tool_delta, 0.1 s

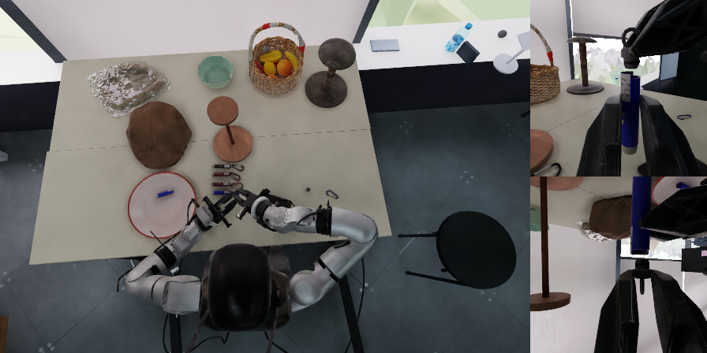R -75 799 196, -69 51 51, -58 1 -81, 12. L -86 839 197, 75 -25 61, 63 -1 -78, 12. Camera 989, 1 95 30, 100 -1 0

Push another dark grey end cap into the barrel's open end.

R503500502500500500488 L500500500500500500488
